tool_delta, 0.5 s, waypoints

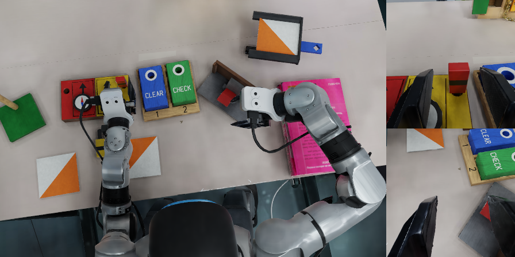R 93 779 215, -76 65 3, 2 -3 100, 47. L -180 841 308, -9 26 96, 100 0 9, 45. Camera 921, 0 97 23, 100 0 0

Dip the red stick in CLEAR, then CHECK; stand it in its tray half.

R500500500500500500501 L486500522500500500501
